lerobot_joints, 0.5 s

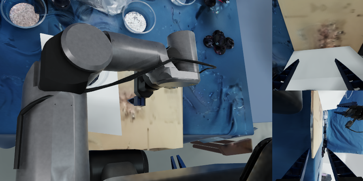R joints 37 -18 36 -46 161 84 -9, 30 -208 32, 97 15 -19, 19 3 98, 50. L joints -88 18 -84 -85 -100 -85 -85, 304 -8 125, 0 15 -99, -100 5 1, 101. Camera 161 205 834, 16 -31 -94, -5 -95 31
{"right_j1.pos": 37.5, "right_j2.pos": -18.3, "right_j3.pos": 36.5, "right_j4.pos": -46.3, "right_j5.pos": 161.3, "right_j6.pos": 84.5, "right_j7.pos": -9.2, "right_grip.pos": 50, "left_j1.pos": -87.6, "left_j2.pos": 18.3, "left_j3.pos": -83.9, "left_j4.pos": -85.2, "left_j5.pos": -100.5, "left_j6.pos": -84.6, "left_j7.pos": -84.8, "left_grip.pos": 100}

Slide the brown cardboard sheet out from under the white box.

{"right_j1.pos": 24.3, "right_j2.pos": -12.3, "right_j3.pos": 38.6, "right_j4.pos": -32.9, "right_j5.pos": 158.3, "right_j6.pos": 88.1, "right_j7.pos": -9.3, "right_grip.pos": 32, "left_j1.pos": -88.9, "left_j2.pos": 14.6, "left_j3.pos": -94.7, "left_j4.pos": -79.0, "left_j5.pos": -98.5, "left_j6.pos": -78.3, "left_j7.pos": -83.9, "left_grip.pos": 100}
